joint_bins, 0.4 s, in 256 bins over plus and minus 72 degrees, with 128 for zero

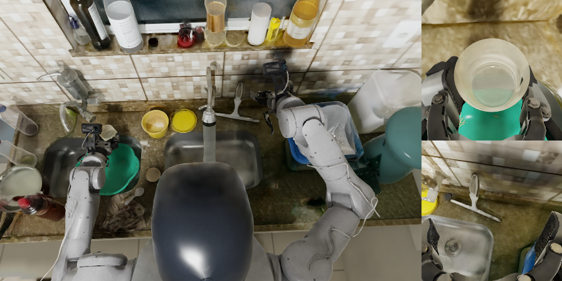R joints -17 -42 54 -109 -36 31 81, 556 -235 451, 80 15 -58, 17 -99 -1, 121. L joints 83 -56 -93 -103 53 2 -36, 536 379 193, 89 -6 -45, -6 -100 2, 65. Camera 31 -20 1247, 40 -2 -92, -4 -100 0

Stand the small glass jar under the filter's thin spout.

128 128 128 128 128 128 128 255 109 133 125 160 123 116 133 104
